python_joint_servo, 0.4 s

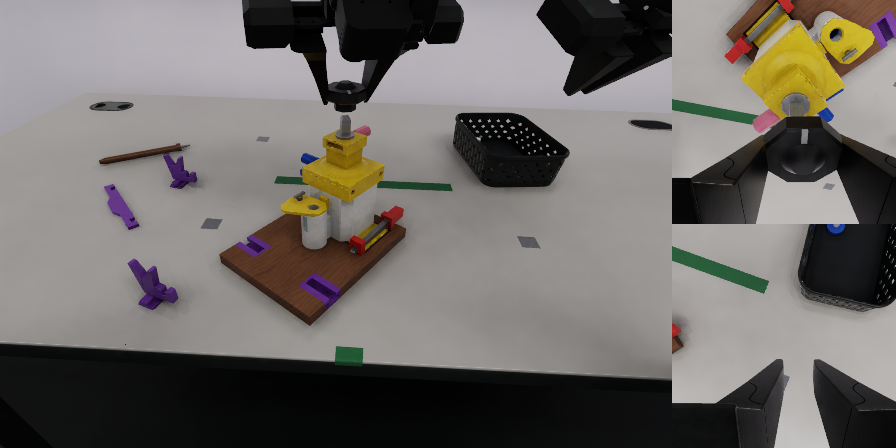R joints 10 78 55 -44 -3 -7, 301 -255 194, 41 14 -90, 33 -94 0, 21. L joints -58 115 105 -71 -16 111, 275 0 188, 26 5 -96, -22 97 -1, 42. Camera -110 -2 301, 80 2 -60, 4 -100 2
right.servo_j([0.171, 1.358, 0.966, -0.764, -0.061, -0.129])
right.gripper.move(0.021)
left.servo_j([-1.010, 2.006, 1.833, -1.232, -0.281, 1.945])
left.gripper.move(0.042)

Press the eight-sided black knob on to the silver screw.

right.gripper.move(0.020)
left.servo_j([-1.010, 2.010, 1.813, -1.207, -0.280, 1.954])
left.gripper.move(0.031)
